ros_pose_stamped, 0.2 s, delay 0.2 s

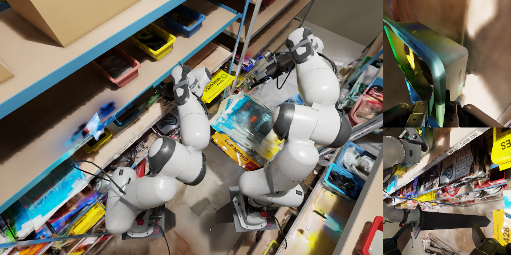R 527 -320 404, -15 78 -61, 48 -48 -74, 88. L 570 189 316, 13 81 -58, -45 -47 -76, 20. Camera -118 21 1198, 46 -2 -89, -6 -100 -1
right_pose: {position: {x: 0.5269, y: -0.3196, z: 0.4036}, orientation: {x: -0.860, y: -0.255, z: -0.042, w: 0.440}}
right_gripper: {position: 0.0882}
left_pose: {position: {x: 0.5699, y: 0.1891, z: 0.3156}, orientation: {x: -0.855, y: 0.238, z: 0.053, w: 0.458}}
left_gripper: {position: 0.0200}

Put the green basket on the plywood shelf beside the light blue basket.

right_gripper: {position: 0.0884}
left_pose: {position: {x: 0.5749, y: 0.1932, z: 0.3148}, orientation: {x: -0.849, y: 0.237, z: 0.068, w: 0.467}}
left_gripper: {position: 0.0000}
